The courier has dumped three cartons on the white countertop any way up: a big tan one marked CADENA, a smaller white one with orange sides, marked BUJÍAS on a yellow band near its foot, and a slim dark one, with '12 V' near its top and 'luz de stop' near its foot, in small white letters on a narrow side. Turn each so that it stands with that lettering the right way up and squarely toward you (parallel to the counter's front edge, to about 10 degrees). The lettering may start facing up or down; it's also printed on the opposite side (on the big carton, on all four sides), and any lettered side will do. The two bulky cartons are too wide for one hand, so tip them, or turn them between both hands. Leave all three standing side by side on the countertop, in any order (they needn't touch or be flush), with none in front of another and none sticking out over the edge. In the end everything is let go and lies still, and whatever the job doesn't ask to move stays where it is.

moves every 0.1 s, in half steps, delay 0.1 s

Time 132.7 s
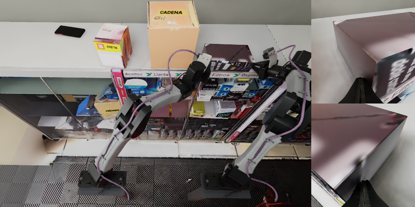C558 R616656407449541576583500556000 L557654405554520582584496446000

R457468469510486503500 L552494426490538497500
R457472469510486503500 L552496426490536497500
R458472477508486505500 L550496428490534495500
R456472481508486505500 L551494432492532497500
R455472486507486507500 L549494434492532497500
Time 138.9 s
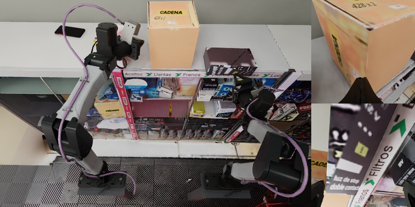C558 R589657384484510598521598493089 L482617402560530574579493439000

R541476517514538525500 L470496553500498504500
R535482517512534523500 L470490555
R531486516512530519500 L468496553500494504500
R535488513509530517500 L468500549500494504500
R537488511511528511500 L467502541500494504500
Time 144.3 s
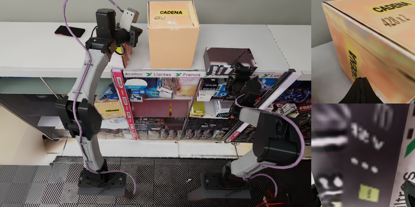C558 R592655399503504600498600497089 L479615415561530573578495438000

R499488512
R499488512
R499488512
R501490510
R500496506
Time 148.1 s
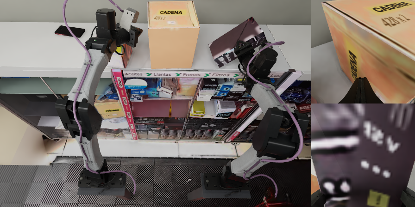C558 R597632416499509600568573494061 L479615415561530573578495438000

R537438533515506437490
R537442531515506435490
R534448529515506437490
R534452527513506437490
R532458524513506437490
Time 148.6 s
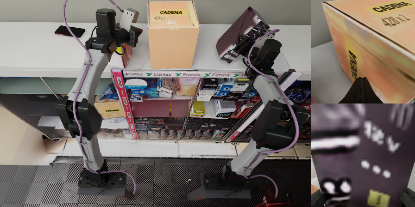C558 R601628423499508600589545497061 L479615415561530573578495438000

R530462518513506437490
R527470514513506439490
R527476510513508443490
R527488508512508455490
R527496506513510467490
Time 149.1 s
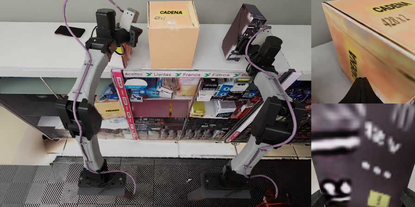C558 R602627426498507600599514501061 L479615415561530573578495438000

R526496504512510479490
R526500502513510487490
R526504500511510493490
R526508500510512495490
R526512500510512497490
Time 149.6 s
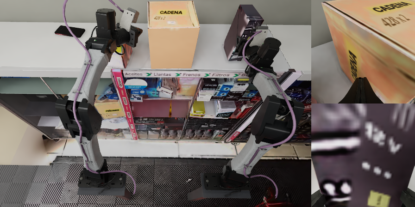C558 R603629427498505600600502502061 L479615415561530573578495438000

R524512500508512499490
R524516500506512500490
R524518500506510500490
R524518500504510500490
R524518500504510502490
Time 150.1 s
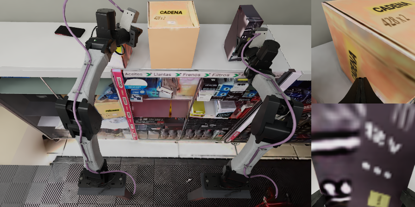C558 R603629427498502600600501502061 L479615415561530573578495438000

R526518502502512502490
R526518502502512502490
R526518502502512502490
R526518502502512502490
R524518502500512502490
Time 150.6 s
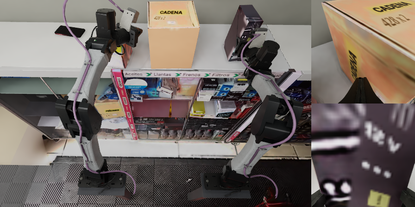C558 R603629427498501600600501502061 L479615415561530573578495438000

R522516502498510502490
R520516500496508500490
R516518499494506500490
R512518499494504500490
R510518499494502500490
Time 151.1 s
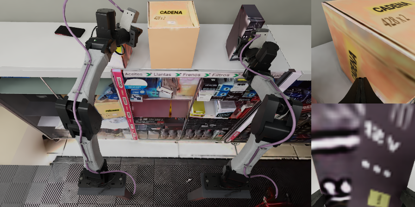C558 R604629427502498600600501499061 L479615415561530573578495438000

R508516499494502500490
R506516500494502500490
R502516500494500500490
R500516500494500500490
R502516500494500500490
R502516500494500500490
R500516500494500500490
R500516500494500500490
R500516500494500500490
R500516500494500500490
R500516500
R502516500494500500527
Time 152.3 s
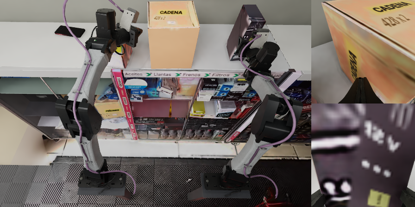C558 R605629427502498600600501498061 L479615415561530573578495438000

R500516500494500500527
R500514500494500500523
R480478502506494502500
R472444502516492499500
R472438502518492499500
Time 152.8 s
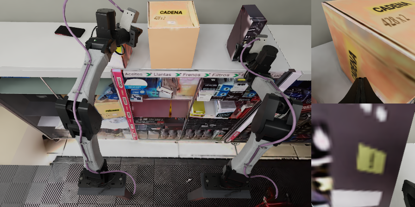C558 R609639427507509599600502493087 L479615415561530573578495438000

R478438496518492499500
R479438492518492499500
R483440469518494499500
R486442449518494499500
R474440426516492499500 L498500500
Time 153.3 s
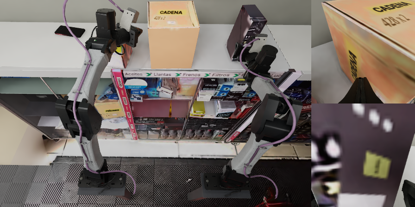C558 R608638426506507600600501494087 L479615415561530573578495438000

R463438419514488501500 L496500500
R442436432510482503486 L490500501502500500500
R426440450506476505486 L486500501
R425454468500476506493 L486500501504500502500
R412474481493472509469 L488500501506500502500
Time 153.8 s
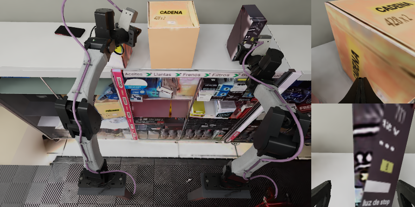C558 R601628414500501600600501500073 L477615416560530574578494438000

R407484489487470509469 L490500501506502504500
R403478494487470509483 L490500501508502503500
R401460496489470509469 L492494501508504505500
R399450496491468509470 L494496500510504505500
R403450496491468509484 L498496500510504505500
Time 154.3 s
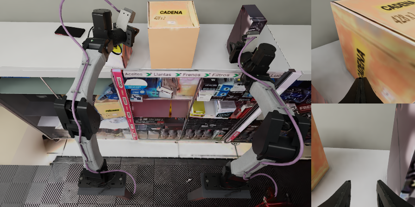C558 R584626414483509598598505517021 L475615417560530574578496438000

R404458498489468507492 L502496502510504505500
R404470502485468507492 L506498502508504505500
R404482508483468507500 L508502503508504505500
R432502507483476507505 L508502501506504504500
R440510505480480506500 L512504503506504504500
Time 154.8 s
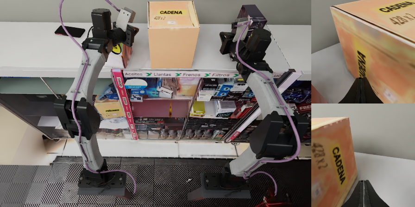C558 R566615415465511593594507534000 L475614417561528574577500437000

R448508504482482505500 L516506503506502504500
R446496504486482505500 L518508505506502504500
R446492502490482505500 L518510505506502502500
R454496500490484505500 L518512505
R464498501490486505500 L516512505
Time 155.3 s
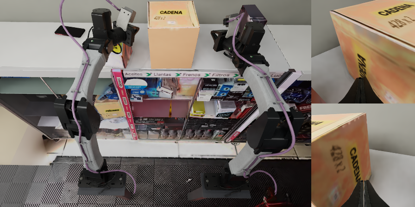C558 R556614417457517589590511542001 L476614418561526575577502436000

R470500500490488505500 L516508503
R472498500492488503500 L514508503
R470498498494488502500 L516510505
R468496499494488502500 L514510505502500504500
R470498498494488502500 L514512505
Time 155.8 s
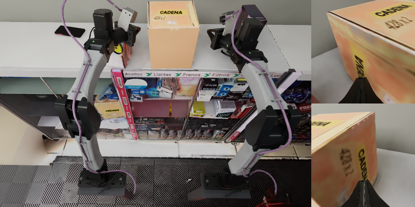C558 R553614417453519586588513545001 L477614417562525574576503435000

R476498498496490502500 L512512505
R484500497496492502500 L511512507
R486500497496494504500 L509512507
R488498499498494504500 L509510507
R488498499498494502500 L508510505
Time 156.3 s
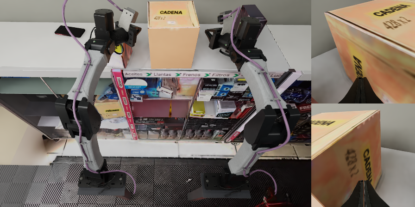C558 R551614417452521585587514547001 L478614418562525574576503435000

R488498499498494502500 L508510505
R490498499 L504508504
R492498499 L500508504
R496500498 L498508502
L500506500
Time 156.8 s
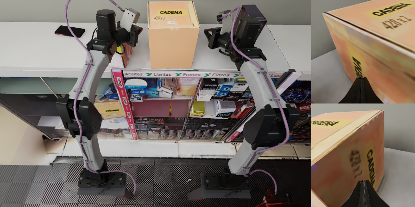C558 R549614417449521584586514549001 L479614418561525575576505436000

hold
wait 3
R496500498500498500500 L504498496500502498500
R490500495500494502500 L509498491500506498500
R477498490500488502500 L519496484502512498500
R471498486502484502500 L528492478502516496500
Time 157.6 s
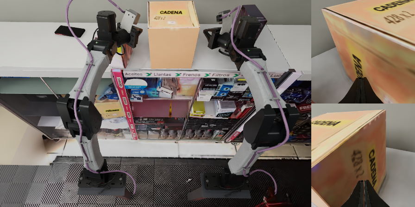C558 R549614416448521583585515550001 L479616418561526575576504436000

R473496486502486502500 L528488476502518496500
R475496488502488502500 L528484476504516496500
R479494490502490502500 L526480478504514496500
R479492492504492502500 L524478478506512498500
R479492492504492502500 L524476478506512498500
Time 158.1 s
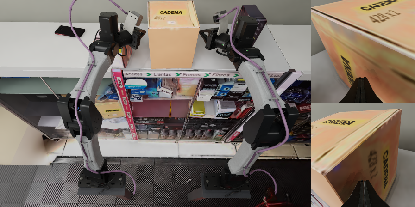C558 R543613414441520578581517557001 L483617416567525570572503430000

R485492493504494500496 L518478480506510498500
R486490495506496500500 L517476483506508498500
R486486497506498500500 L517474485506506498500
R488486497506498500500 L515476485506506498500
R488486497506498500500 L511476487506506498500
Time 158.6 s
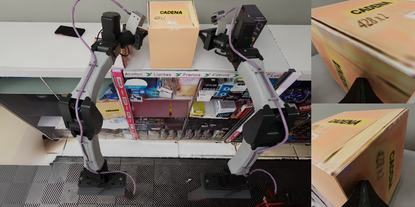C558 R542613414440520577580517558000 L486616415568525569570504429000

R488486497506498502500 L509476487506506498500
R490486497506498502500 L509476487504504498500
R490486497506498500500 L509476487504504498500
R490486497506496500500 L509476487506504498500
R490486497506496500500 L507476487504504498500
R490486497506496500500 L507478487504504498500
R490486497506498500500 L507478487504504498500
R492488497506498500500 L507478487504504498500
R492488497506498502500 L507478489504504498500
R492488497506496502500 L505478490504504498500
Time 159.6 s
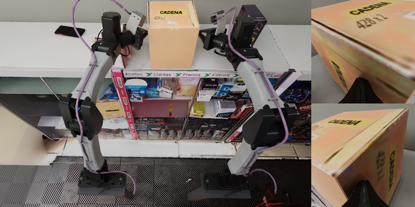C558 R541613414440520578580517557000 L486616415569524569570504429000

R492488497506496502500 L505480490504504498500
R492490495504496500500 L505482490504504498500
R492492495 L505484492504504498500
R492492495 L505484492504504498500
R494492495 L505486494
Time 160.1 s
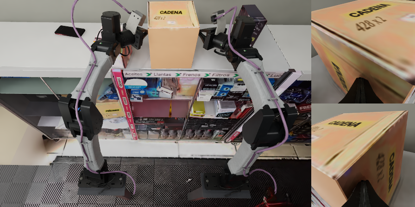C558 R541613414440519578580516557000 L486615415569524568570504429000

R494494495 L505488494
R494494495 L505490494
R496494494 L504490494
R496494494 L504492496
R496494496 L504494496
